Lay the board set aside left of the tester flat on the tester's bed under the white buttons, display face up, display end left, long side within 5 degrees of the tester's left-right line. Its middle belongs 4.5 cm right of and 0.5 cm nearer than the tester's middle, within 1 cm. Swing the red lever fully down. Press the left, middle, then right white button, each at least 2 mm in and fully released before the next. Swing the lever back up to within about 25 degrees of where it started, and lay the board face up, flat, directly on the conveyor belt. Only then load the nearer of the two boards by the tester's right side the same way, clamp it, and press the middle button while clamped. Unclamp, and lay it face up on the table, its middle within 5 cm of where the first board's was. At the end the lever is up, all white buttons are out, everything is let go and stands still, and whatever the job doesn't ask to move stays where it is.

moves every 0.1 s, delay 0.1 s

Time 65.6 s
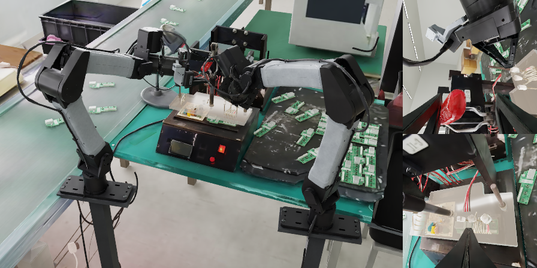C535 R525675550493564576585544471000 L509654551598517508485596475059

R500508512 L497547502485498510500
R500509508499501500500 L497547503485498510500
R500512503498500498500 L497546503485497510500
R499514501497500497500 L497547503485497510500
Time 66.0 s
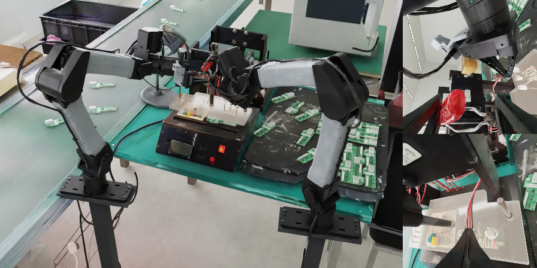C535 R525678554494564577584544469000 L509654551598517508486596475059

R498514500496500497500 L497547503485497510500
R499514499496499497500 L497546502485498510500
R499515499496499497500 L497546502485498510500
R500519499495499496500 L497546502485498510500
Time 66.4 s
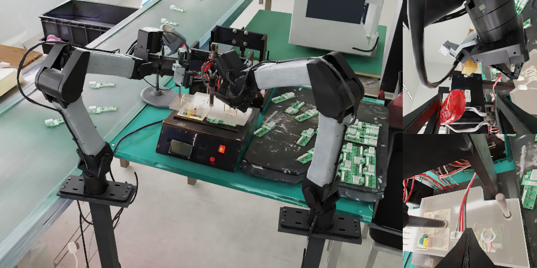C535 R525681554496565576585542468000 L509654551598517508486596475059

R500518498495500496500 L497546502485498510500
R500518498495499496500 L497546502485498510500
R499518498495499496500 L497546503485498510500
R499518497494499496500 L497546503485498510500
